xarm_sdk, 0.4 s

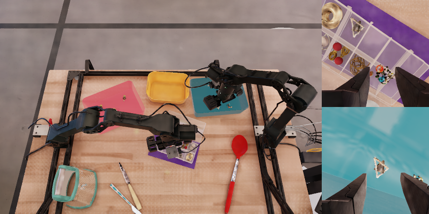R 183 -265 45, -3 0 -100, 48 -88 -1, 35. L -21 -24 68, 0 -10 -99, -22 97 -10, 27. Camera -294 14 1052, 41 0 -91, 0 -100 0
right.set_servo_cartesian([183.4, -264.6, 45.4, -179.2, 1.5, 28.5])
right.set_gripper_position(377)
left.set_servo_cartesian([-21.5, -24.4, 67.5, -174.2, -1.2, -167.4])
left.set_gripper_position(284)

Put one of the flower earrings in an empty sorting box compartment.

right.set_servo_cartesian([183.2, -264.8, 45.6, -179.2, 1.6, 28.5])
right.set_gripper_position(366)
left.set_servo_cartesian([-29.9, -48.5, 54.0, -173.4, -1.3, -167.2])
left.set_gripper_position(232)
